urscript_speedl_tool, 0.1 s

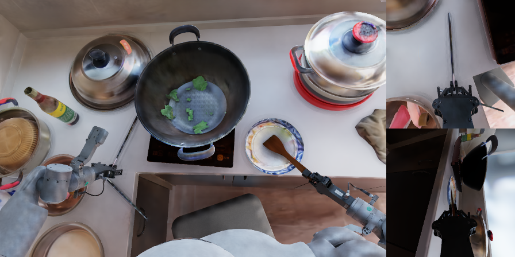R 246 821 113, -70 27 67, -16 -96 22, 7. L -383 839 150, 12 94 32, 95 -1 -32, 6. Camera 873, -12 94 31, 99 12 0

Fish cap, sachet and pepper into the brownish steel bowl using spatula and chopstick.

speedl(in_tool([0.000, 0.000, 0.000, 0.00, 0.00, 0.00]), a=5) # right
rq_move(255) # right
speedl(in_tool([-0.003, 0.001, 0.013, 0.00, -0.04, 0.00]), a=5) # left
rq_move(255) # left
